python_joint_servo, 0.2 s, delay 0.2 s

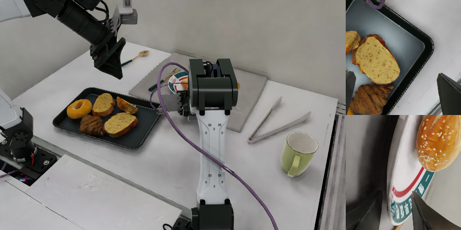R joints 30 126 64 34 -6 -94, 494 -44 32, 70 52 -49, 39 29 87, 26. L joints -44 72 83 -56 4 4, 226 81 284, 46 -52 -72, -75 -66 0, 72. Camera -313 -374 709, 66 35 -66, 47 -88 0
right.servo_j([0.521, 2.200, 1.111, 0.592, -0.099, -1.635])
right.gripper.move(0.026)
left.servo_j([-0.772, 1.258, 1.454, -0.985, 0.077, 0.071])
left.gripper.move(0.072)

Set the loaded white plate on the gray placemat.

right.servo_j([0.517, 2.136, 1.040, 0.561, -0.103, -1.637])
